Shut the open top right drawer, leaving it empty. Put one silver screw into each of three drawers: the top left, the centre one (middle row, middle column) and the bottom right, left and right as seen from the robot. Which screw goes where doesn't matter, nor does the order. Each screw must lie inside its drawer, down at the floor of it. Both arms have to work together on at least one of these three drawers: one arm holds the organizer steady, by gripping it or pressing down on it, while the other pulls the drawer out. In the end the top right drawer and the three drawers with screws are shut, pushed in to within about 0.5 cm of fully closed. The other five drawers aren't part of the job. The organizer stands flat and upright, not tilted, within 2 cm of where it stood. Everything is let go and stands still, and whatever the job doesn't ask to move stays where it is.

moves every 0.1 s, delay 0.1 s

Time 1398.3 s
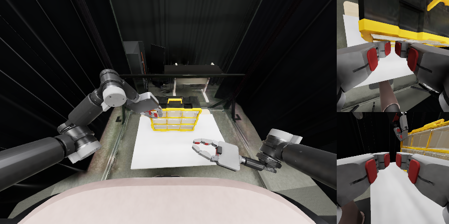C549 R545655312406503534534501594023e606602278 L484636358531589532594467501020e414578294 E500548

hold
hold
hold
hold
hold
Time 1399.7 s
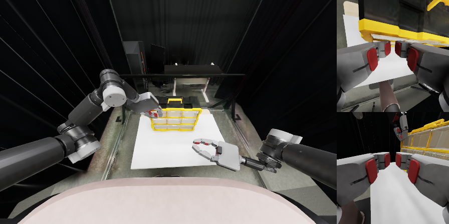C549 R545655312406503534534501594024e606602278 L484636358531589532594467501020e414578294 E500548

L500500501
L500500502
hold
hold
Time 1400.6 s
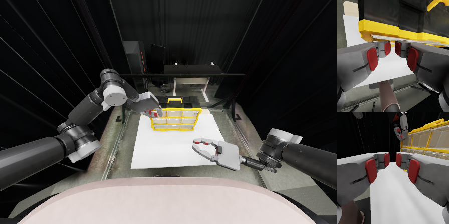C549 R545655312406503534534501594024e606602278 L484636359531589532594467501020e414578294 E500548

hold
hold
hold
hold
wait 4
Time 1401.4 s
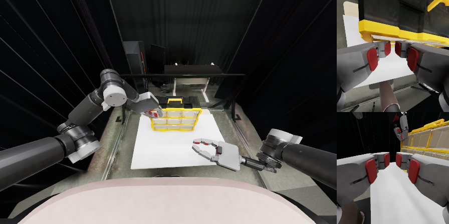C549 R545655312406503534534501594024e606602278 L484636359531589532594467501020e414578294 E500548

hold
hold
hold
hold
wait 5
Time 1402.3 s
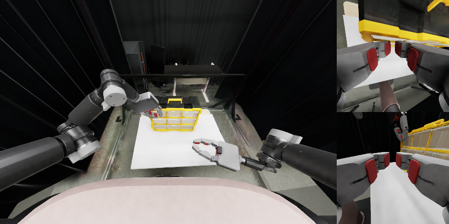C549 R545655312406503534534501594024e606602278 L484636359531589532594467501020e414578294 E500548

hold
hold
hold
hold
hold
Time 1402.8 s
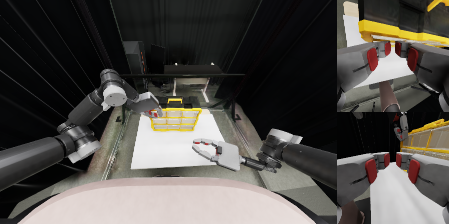C549 R545655312406503534534501594024e606602278 L484636359531589532594467501020e414578294 E500548

hold
hold
hold
hold
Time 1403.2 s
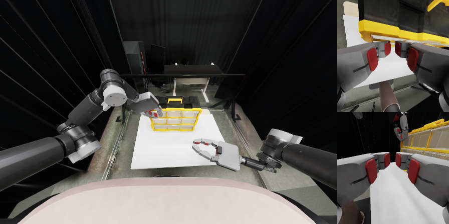C549 R545655312406503534534501594024e606602278 L484636359531589532594467501020e414578294 E500548

hold
hold
hold
hold
hold
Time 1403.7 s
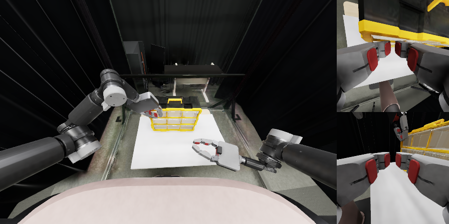C549 R545655312406503534534501594024e606602278 L484636359531589532594467501020e414578294 E500548

hold
hold
hold
hold
hold
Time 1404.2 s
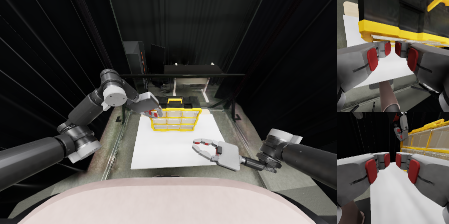C549 R545655312406503534534501594024e606602278 L484636359531589532594467501020e414578294 E500548

hold
hold
hold
hold
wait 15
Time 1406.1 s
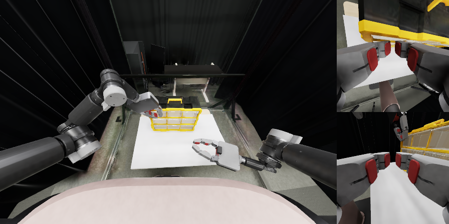C549 R545655312406503534534501594024e606602278 L484636359531589532594467501020e414578294 E500548

hold
hold
hold
hold
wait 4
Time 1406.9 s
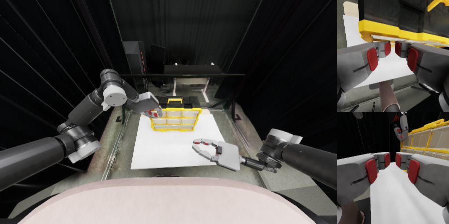C549 R545655312406503534534501594024e606602278 L484636359531589532594467501020e414578294 E500548

hold
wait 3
L500499502
L500499502
L500499502
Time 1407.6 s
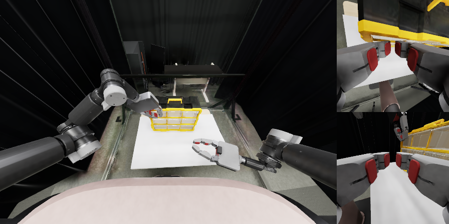C549 R545655312406503534534501594024e606602278 L484636359532590531594467500020e414578294 E500548

hold
hold
hold
hold
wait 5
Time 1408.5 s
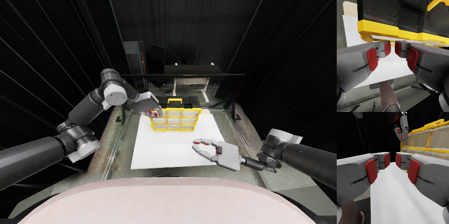C549 R545655312406503534534501594024e606602278 L484636359532590531594467500020e414577294 E500548

hold
hold
hold
hold
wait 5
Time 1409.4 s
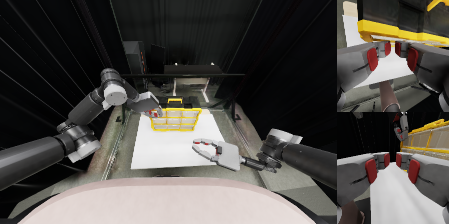C549 R545655312406503534534501594024e606602278 L484636359532590531594467500020e414577294 E500548

hold
hold
hold
hold
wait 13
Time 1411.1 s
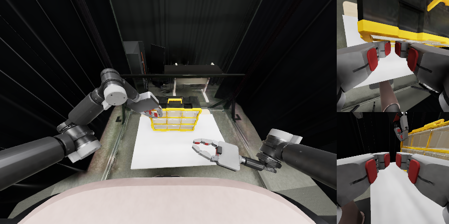C549 R545655312406503534534501594023e606602278 L484636359532590531594467500020e414577294 E500548

hold
hold
hold
hold
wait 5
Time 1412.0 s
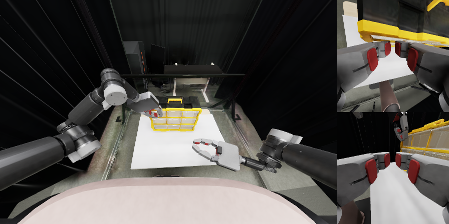C549 R545655312406503534534501594024e606602278 L484636359532590531594467500020e414577294 E500548

hold
hold
hold
hold
hold
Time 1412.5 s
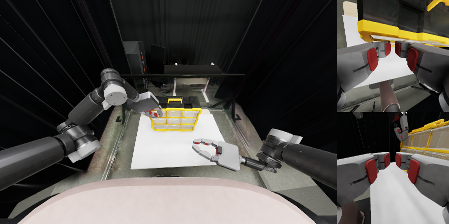C549 R545655312406503534534501594024e606602278 L484636359532590531594467500020e414577294 E500548

hold
hold
hold
hold
hold
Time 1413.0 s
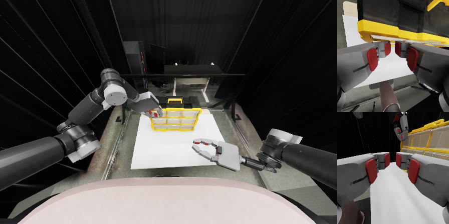C549 R545655312406503534534501594024e606602278 L484636359532590531594467500020e414577294 E500548

hold
hold
hold
hold
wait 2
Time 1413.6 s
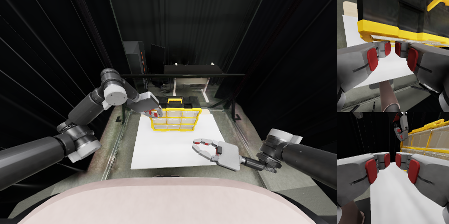C549 R545655312406503534534501594024e606602278 L484636359532590531594467500020e414577294 E500548

hold
hold
hold
hold
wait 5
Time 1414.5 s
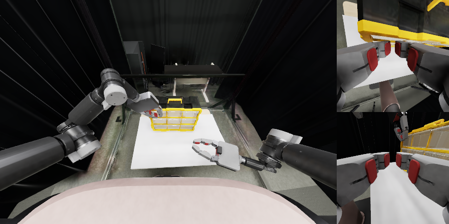C549 R545655312406503534534501594024e606602278 L484636359532590531594467500020e414577294 E500548

hold
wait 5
R505499499500500500515 L500500498
R510499499500500500514 L500500496
R512500498500500500518 L500500496
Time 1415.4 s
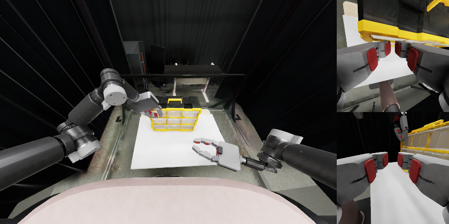C549 R546655312406503534534501594036e607602278 L484636359532589532594466500020e414577294 E500548

R512500498500500500514 L501500495
R512500498500500500519 L500500496
R512500498500500500513 L500500498
R511500498500500500518 L499499493
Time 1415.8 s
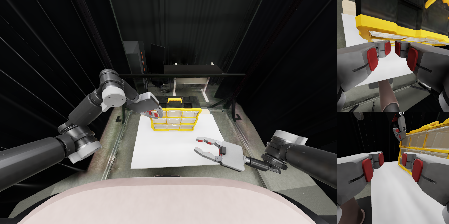C549 R551655312406503534534501594063e611602276 L485636357532589532594466500020e414579293 E500548

R509500498500500500514 L498499488
R508500498500500500505 L498499487
R509499498500500500514 L497499487500499496500
R511499498500500500514 L497498486499499491500
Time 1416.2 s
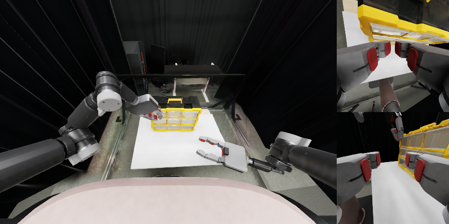C549 R555655311406503534534501594083e615603275 L484635353533589532594465501020e413582292 E500548

R507500499500500500505 L497500490499499493500
R507500499500500499514 L496500491499499493500
R509500498500500500514 L495498488499499491500
R508500499500500500505 L495499490499499493500
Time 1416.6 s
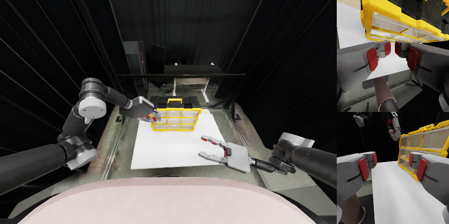C549 R558654310406503534534501594102e618603274 L483634348543584532589454502020e407590289 E500548

R504500499 L495500490499499493500
L494499488499499491500
L494499489499499491500
L493498489499499491500
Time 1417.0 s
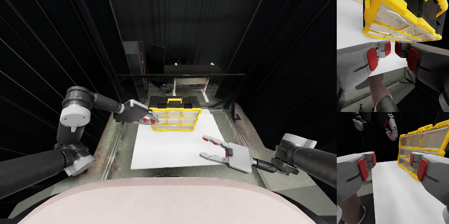C549 R560655310406503534534501594105e619603273 L481634344552579532582444505020e401598284 E500548

L492498488499499491500
L492499489499499492500
L492499489498499492521
L492498489498499491521
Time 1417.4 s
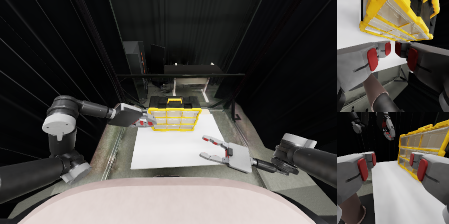C549 R560655310406503534534501594105e619603273 L478633339562572531574433507027e395606276 E500548

L492498490499499492507
L495500494500499496500
L495500495500499496521
L495498493499500494521
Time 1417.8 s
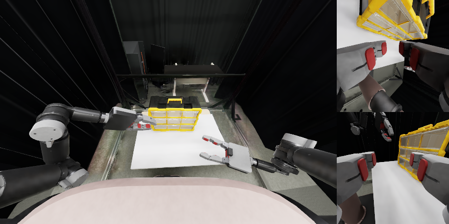C549 R560655310406503534534501594105e620603273 L476632336568566531567426508048e392611269 E500548

L494498493499499494507
L495498494500499495500e526499473
R500497498 L497497495500499497500e532498482
R500497498 L499496495499499497521
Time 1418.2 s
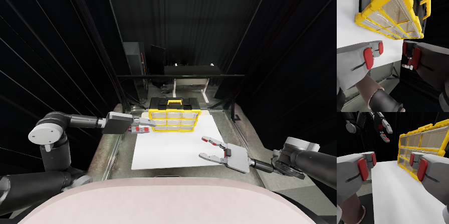C548 R556660313406503534534500594105e619606272 L470637336573561531561422509063e395618264 E500548

L497497496500499496521
L497497496500499496507
L498497496499499496500
L498497497500499497500
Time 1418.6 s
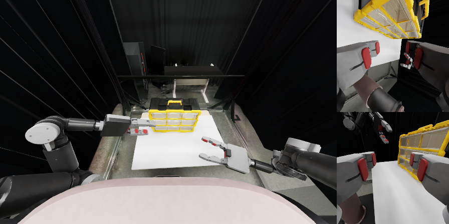C549 R557660309406503535535500594105e621605267 L470637332576558530558419509084e406618260 E500548

L497498498500499497500e518497499
L499497498
L498498498500500498521
L498498498500500498521e497501497
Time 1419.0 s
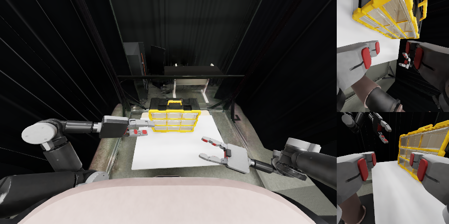C549 R557660309406503535535500594105e621605267 L469636331578555531555417510091e411617259 E500548

L498499498500500499507
L498500498500500499500
L498499498
L498499498500500498500
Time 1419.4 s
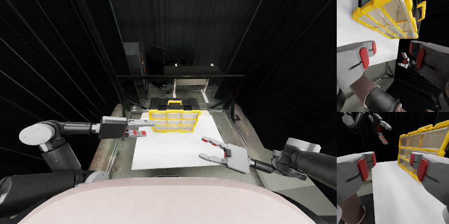C549 R557660309406503535535500594105e621605267 L468636330579554531553416510105e411617259 E500548

L499498498e496502496
L498499498
L498500498500500499500
hold
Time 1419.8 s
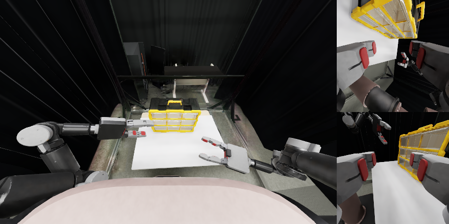C549 R557660309406503535535500594105e621605267 L468635330580551531551415510105e410618258 E500548

L499499498499500499500
L498499498500500498500
L498499499
L498500499
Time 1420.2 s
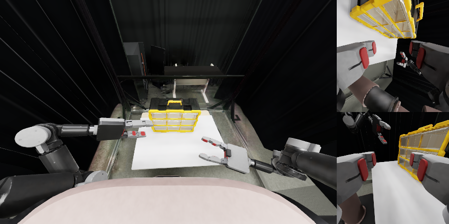C549 R557660309406503535535500594105e621605267 L467635329581550531549414510105e410618257 E500548

hold
hold
hold
hold
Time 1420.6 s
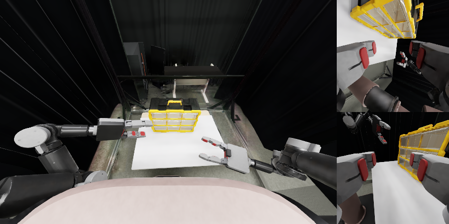C549 R557660309406503535535500594105e621605267 L467635329581550531549414510106e410618257 E500548

hold
hold
hold
hold
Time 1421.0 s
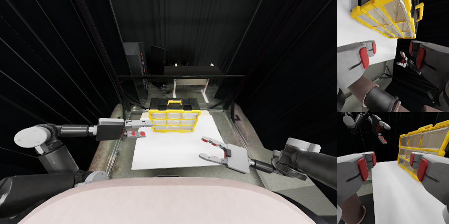C549 R557660309406503535535500594105e621605267 L467635329581550531549414510106e409618257 E500548

hold
hold
hold
hold
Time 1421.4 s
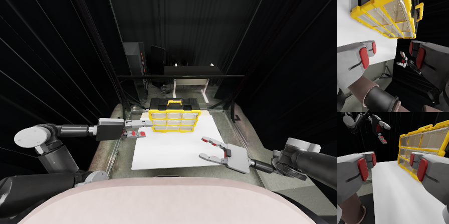C549 R557660309406503535535500594105e621605267 L467635329581550531549414510106e409618257 E500548

hold
hold
hold
hold
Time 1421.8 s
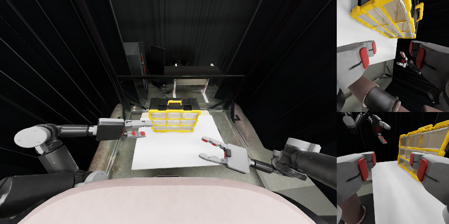C549 R557660309406503535535500594105e621605267 L467635329581550531549414510106e409618257 E500548

done
